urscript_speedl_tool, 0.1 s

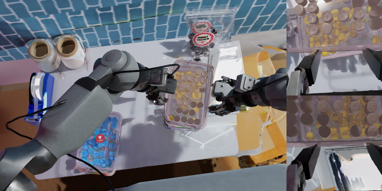R 209 1083 246, -41 90 16, 20 -8 98, 71. L 79 1084 271, 44 89 7, -15 15 -98, 61. Camera 1221, 0 97 23, 100 0 0

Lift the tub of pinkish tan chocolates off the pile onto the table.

speedl(in_tool([0.060, 0.018, 0.042, 0.07, -0.02, -0.16]), a=5) # right
rq_move(78) # right
speedl(in_tool([-0.070, -0.005, -0.031, 0.01, -0.02, -0.12]), a=5) # left
rq_move(102) # left
